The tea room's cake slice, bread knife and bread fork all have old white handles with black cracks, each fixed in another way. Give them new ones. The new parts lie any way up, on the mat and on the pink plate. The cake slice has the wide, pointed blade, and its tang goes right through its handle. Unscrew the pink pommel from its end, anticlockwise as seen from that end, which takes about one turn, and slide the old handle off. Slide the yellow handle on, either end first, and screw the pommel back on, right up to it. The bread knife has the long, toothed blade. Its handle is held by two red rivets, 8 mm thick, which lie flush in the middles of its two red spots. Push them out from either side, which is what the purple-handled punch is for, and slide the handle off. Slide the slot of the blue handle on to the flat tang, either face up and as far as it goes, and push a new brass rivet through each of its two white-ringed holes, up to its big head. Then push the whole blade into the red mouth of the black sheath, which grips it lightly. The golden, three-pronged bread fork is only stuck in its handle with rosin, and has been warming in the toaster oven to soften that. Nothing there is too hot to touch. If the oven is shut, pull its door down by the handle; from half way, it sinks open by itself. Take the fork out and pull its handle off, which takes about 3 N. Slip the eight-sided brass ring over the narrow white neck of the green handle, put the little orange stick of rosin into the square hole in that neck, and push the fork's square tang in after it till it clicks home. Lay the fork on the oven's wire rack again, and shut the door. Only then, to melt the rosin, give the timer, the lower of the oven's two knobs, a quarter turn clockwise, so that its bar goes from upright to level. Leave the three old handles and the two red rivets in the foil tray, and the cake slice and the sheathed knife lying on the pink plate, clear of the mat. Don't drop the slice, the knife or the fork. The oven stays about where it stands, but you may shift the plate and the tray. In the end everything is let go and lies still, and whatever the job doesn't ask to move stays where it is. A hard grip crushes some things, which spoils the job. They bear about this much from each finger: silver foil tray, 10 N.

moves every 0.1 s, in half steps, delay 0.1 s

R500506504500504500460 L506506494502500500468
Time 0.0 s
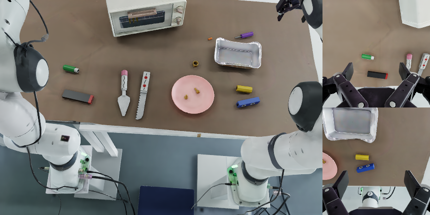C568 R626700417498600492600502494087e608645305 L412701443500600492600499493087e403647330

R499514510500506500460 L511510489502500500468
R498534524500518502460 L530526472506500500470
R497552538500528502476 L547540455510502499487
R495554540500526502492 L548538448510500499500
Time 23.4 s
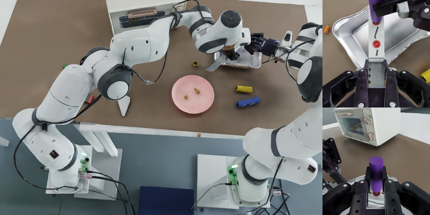C568 R595748437416520551554513583019e619650323 L580763419519596520573500431029e459691355

R504440504
R502442500
R504448500
R497458492
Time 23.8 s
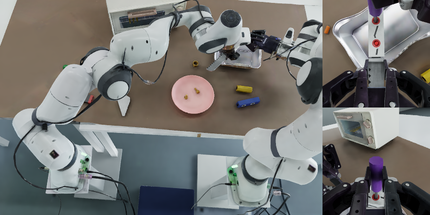C568 R595744438416519551554512583019e618650321 L581763419520596520573500431029e459691355

R493464486
R480468473
R471470462
R471470460
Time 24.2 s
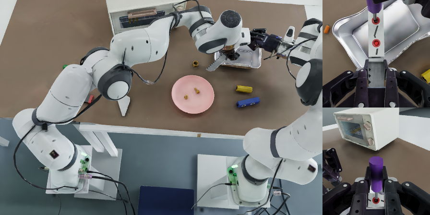C568 R594743437416520551554512584019e617649320 L580764419519596520573500431029e459691355

R471470456
R473472460
R475474462
R477476466
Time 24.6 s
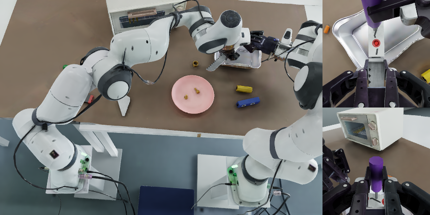C568 R590743434416520551553513584019e615648317 L580764419519596520573500431029e459692355

R484478471
R486482475
R488486477
R488488479
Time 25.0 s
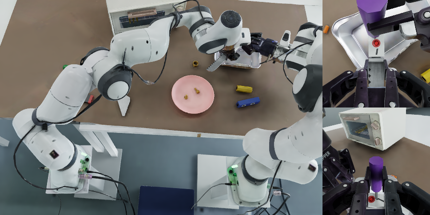C568 R589743432416520550553514583019e614647316 L581764419519596520572500431029e459692355

R489488481
R491488483
R491488485
R491488485
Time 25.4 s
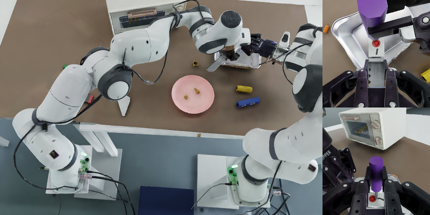C568 R588744431416519551554514583019e614647315 L581764419519596520572500431029e459692355

R491488485
R491488485
R491488485
R493488484
R495488486
R499488492
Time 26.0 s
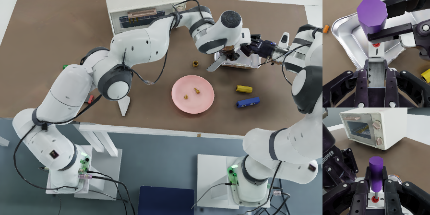C568 R587743429416520551554514583019e613647314 L581764419519596520573500431029e459692355

R502490498
R504494502
R504498504
R504500506
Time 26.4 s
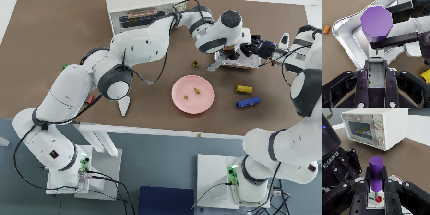C568 R587742429416520551554513583019e612646312 L581763419519596520573500431029e459692354

R504500506
R504500506
R504500504
R502500504
R502500504
R500500504
R500500504
R500502504
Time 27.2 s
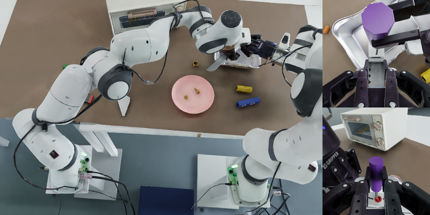C568 R587742429417519552554514583019e612646312 L581763419519596520573500431029e459692354

R500502504
R503504508
R503504510
R503506510
R503506508
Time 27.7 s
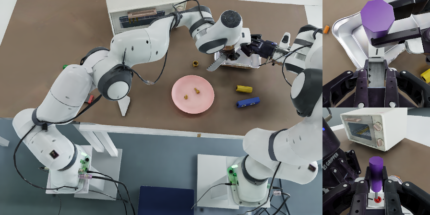C568 R587741429417519552554514583019e612646312 L581763419519596520573500431029e459692354

R500508506
R500508504
R500508504
R500506504
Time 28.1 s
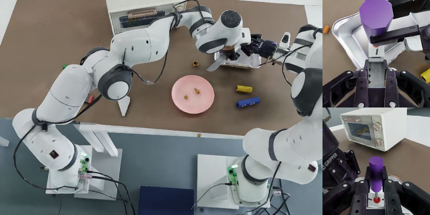C568 R588742429416519552554514583019e612646313 L581763419519596520573500431029e459692354

R500504504
hold
hold
hold
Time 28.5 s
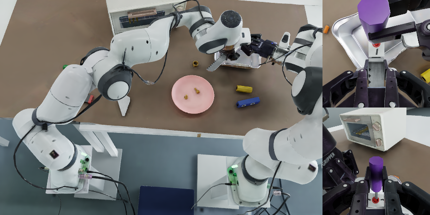C568 R588742430416519552554515583019e613647314 L581763419519596520573500431029e459692354

hold
R500502496
R500502496
R500502496
R500502496
R500502496
R498502494498500498490
R497502490
R497502490
R499502490
R499502492
R499502492
R499502492
R499502492
R499500492
R499500492
R500498494
R500496496
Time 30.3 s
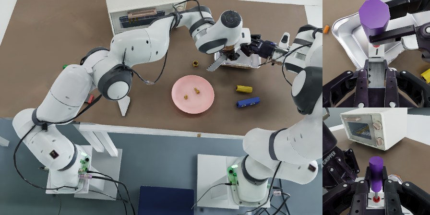C568 R587743429416519551554515583019e613646314 L581764419519596520572500431029e459692354

R502496496
R502496498
R500496498
R500496498
hold
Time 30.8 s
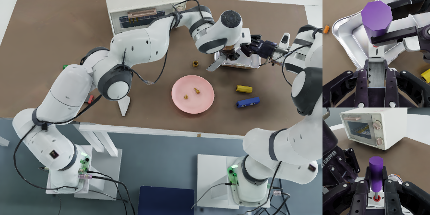C568 R588743429417520551554514583019e612646313 L581763419519596520572500431029e459691354

hold
hold
hold
hold
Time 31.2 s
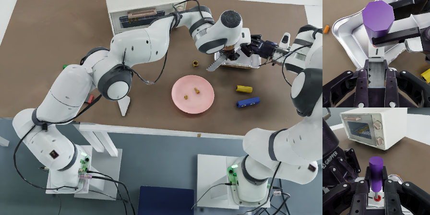C568 R588742429417520551554515583019e612646312 L581763419519596520572500431029e459691354

R498502504
R498502506
R498502506
R498502506
R498502506
R498502506
R498502506
R498502506
R498500506
R498500506
R498500506
R500500506
R500500506
R502502506
R502502504
R500504504
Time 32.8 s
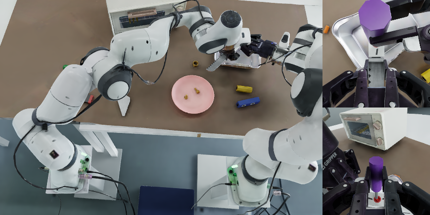C568 R587742429417520551554515583019e612646313 L581763419519596520572500431029e459691354

R500504504
R500504502
R500504502
R500504502
R500504500
R500506500
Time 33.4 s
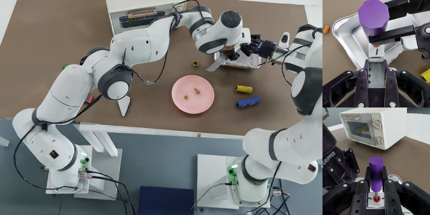C568 R587743430416520551554516583019e612646314 L581763419519596520572500431029e459691354

R500508498
R500512498
R500516498
R500520496
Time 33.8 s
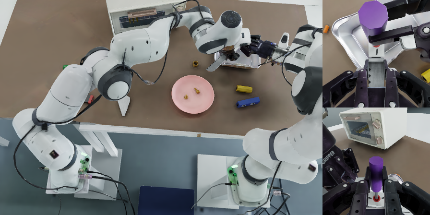C568 R587744430416520551554516582019e613647314 L580764419519596520572500431029e459691354

R498522496
R498522496
R498518496
R500512498506500500490
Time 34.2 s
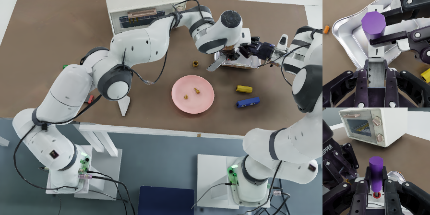C568 R587747429416520551554517583019e614647316 L581763419519596520572500431029e459691354

R500508498506500500490
R500504500506502500490
R502500500506502500490
R502498500506502500490
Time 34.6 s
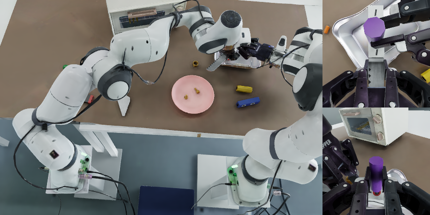C568 R587748429416520550554517583019e614648317 L581763419519596520572500431029e459691354

R502496500506502500490
R502496500506502500490
hold
hold
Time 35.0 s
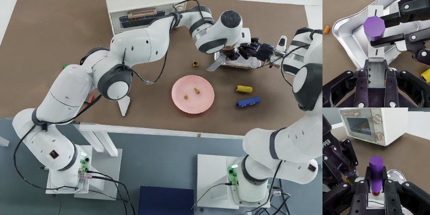C568 R587748429416520551554515583019e614648317 L581763419519596520572500431029e459691354

hold
hold
R500500496
hold
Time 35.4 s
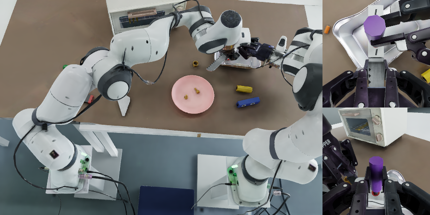C568 R587748429417519552554515583019e614648317 L580763419519596520572500431029e459691354

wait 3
R500496498
R500494498
R500492498
R500482500
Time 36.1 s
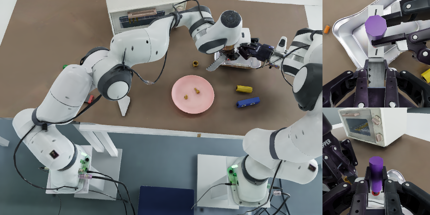C568 R587748429417519552555515582019e614648317 L580763419519596520572500431029e459691354

R500474502
R502462502
R502450504
R504444504
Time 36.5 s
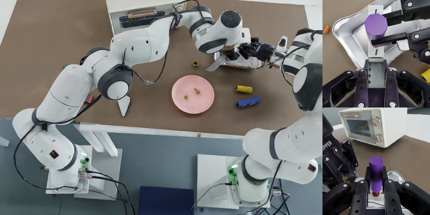C568 R587746429416518552554514583019e614647316 L580763419519596520572500431029e459691354

R504442504
R504450504
R502460502
R502472500492498499490
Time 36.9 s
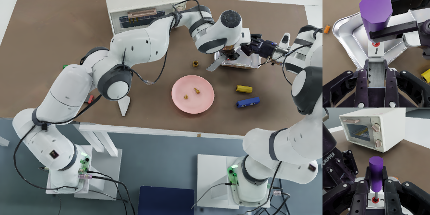C568 R588741430417517553555513583019e613646314 L580763419519596520572500431029e459691354

R502478502488498499490
R509480507476500500490
R513478513466500498490
R522478521454502497490 L500494500
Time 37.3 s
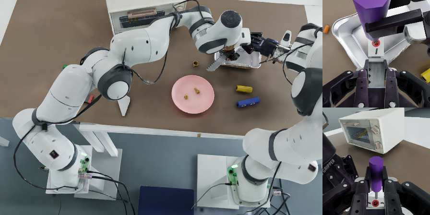C568 R589739431416519552555520581019e612646313 L581763419519596520572500431029e459691354

R526478526448506496490 L498490498
R528480530443508494490 L489476491
R528482532441510494490 L481462485
R528490532441512494490 L458448477502504498490
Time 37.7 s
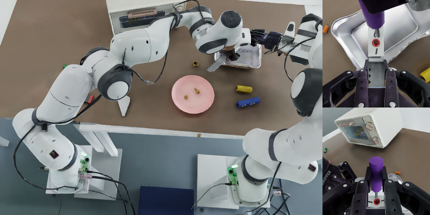C568 R592737435417530548556541572019e612646313 L581762418520596520572499431029e458689354

R531498534443514492490 L436442471502506498490
R528506532447514492490 L410450468504510496490
R527512534451514493490 L389462468504514498490
R522516532459512493490 L385476468506516498490
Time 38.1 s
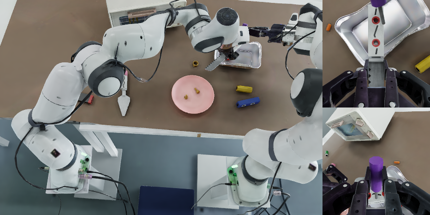C568 R596737438421542543561557555019e612646313 L575755415524595519569497428029e451680353

R523520534462512495490 L379486467506518498490
R525522536464514495490 L377492465506518496490
R525522540461514493490 L375494463508520495490
R521516535471510492490 L400494473506514498490
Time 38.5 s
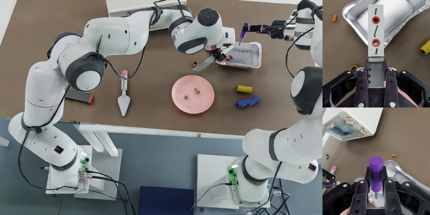C568 R598739440423550540564565541019e613647315 L562754411528594518562496422029e439667350

R519514537471510492490 L400492473508514497490
R521514537471512492490 L400488471508514495490
R525514538467516492490 L394488470510516493490
R521510535475512492490 L410488478508512495490
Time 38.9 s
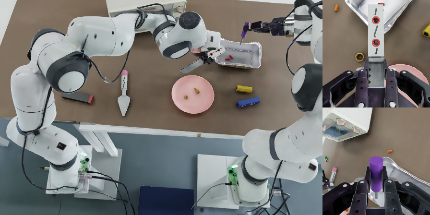C568 R600741443425556536566570529019e614648318 L551754406532593516556495417029e430658345

R521512535473514492490 L402488481510512497490
R523512536471516492490 L402486479512512497490
R527514538467518490490 L394484476512516495490
R523510536475514492490 L413488482512510497490
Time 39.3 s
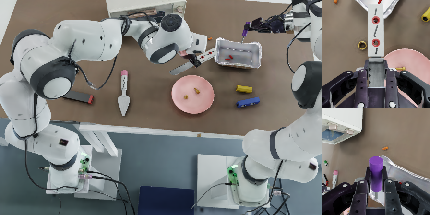C568 R602742445428561533568572515019e615649320 L540753403536592514549494413029e423652337

R523510538477514492490 L405486485514510497490
R525512538475516490490 L405486485514510497490
R527512538473516490490 L405484485514512495490
R525508536477516490490 L409486490516510497490
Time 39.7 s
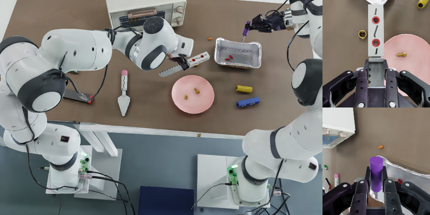C568 R603744447431566530570572502019e616650323 L529753399541590512542493410029e419648326

R525506536479514489490 L419484494516506499490
R525508534481514491490 L429484495516504499490
R522506532483514491490 L440482500514504499490
R522506530485512491490 L448482502512502499490
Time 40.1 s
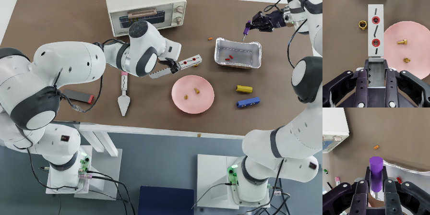C568 R605745449433570527570571491019e617651325 L520753397543589514538496408029e417646315

R520504529487510491490 L458482503510502499490
R520502529489510491490 L464484501510502499490
R518500529491510491490 L468484498508502497490
R520500527491508491490 L468484496508502497490
